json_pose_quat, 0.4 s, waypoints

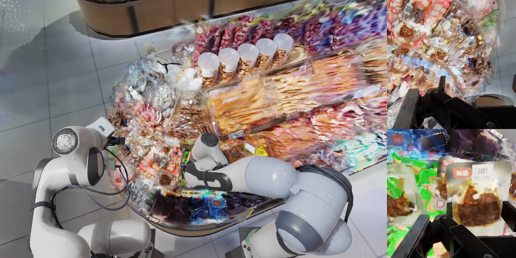R 320 26 1041, 2 20 -98, -14 97 19, 66. L 353 361 1298, 49 1 -87, 0 100 1, 88. Camera -111 35 2120, 53 -2 -85, -2 -100 1
{"right": {"position": [0.320, 0.026, 1.041], "rotation": [0.018, -0.070, 0.992, 0.099], "gripper": 0.066}, "left": {"position": [0.353, 0.361, 1.298], "rotation": [0.251, 0.000, 0.968, 0.004], "gripper": 0.088}}

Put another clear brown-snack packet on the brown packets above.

{"right": {"position": [0.327, 0.021, 1.196], "rotation": [0.066, -0.061, 0.994, 0.059], "gripper": 0.067}}
